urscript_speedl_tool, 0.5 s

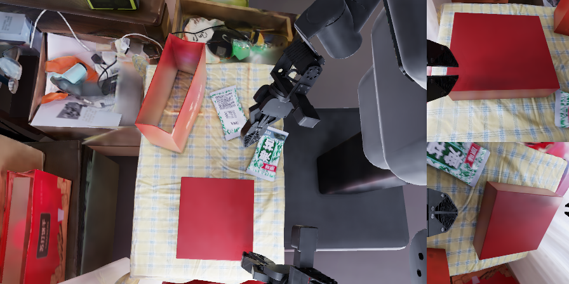R 79 859 199, -43 71 -55, -86 -50 3, 0. L 83 858 -86, -43 87 25, 89 45 -5, 13. Camera 965, 0 97 22, 100 0 0

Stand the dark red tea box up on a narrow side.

speedl(in_tool([0.062, -0.024, 0.055, 0.00, 0.01, 0.00]), a=5) # right
rq_move(255) # right
speedl(in_tool([-0.066, -0.002, 0.009, 0.12, -0.09, -0.01]), a=5) # left
rq_move(254) # left
